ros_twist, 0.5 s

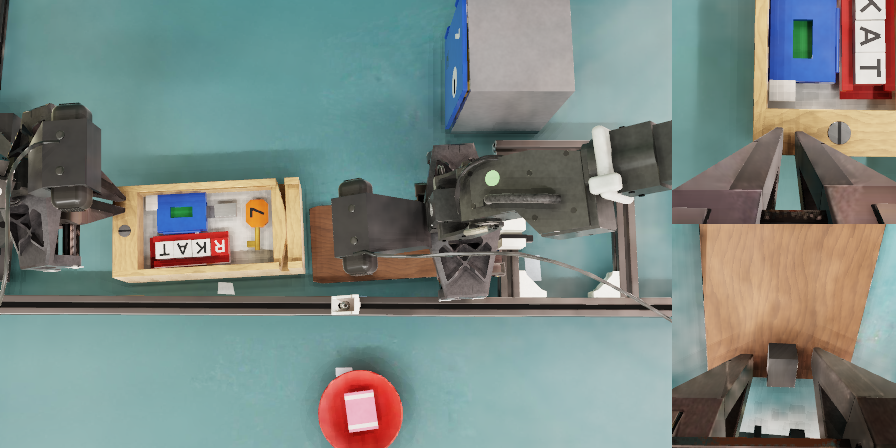R -32 -97 20, 0 1 -100, 100 7 0, 31. L -10 250 75, 5 -53 -85, -100 -7 -2, 6. Camera -162 14 804, 18 1 -98, 1 -100 -1

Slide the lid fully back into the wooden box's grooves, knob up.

right_twist: {linear: {x: 0.000, y: 0.002, z: 0.001}, angular: {x: 0.00, y: 0.00, z: 0.02}}
right_gripper: {position: 0.000}
left_twist: {linear: {x: 0.001, y: 0.000, z: 0.001}, angular: {x: 0.00, y: 0.00, z: 0.00}}
left_gripper: {position: 0.006}
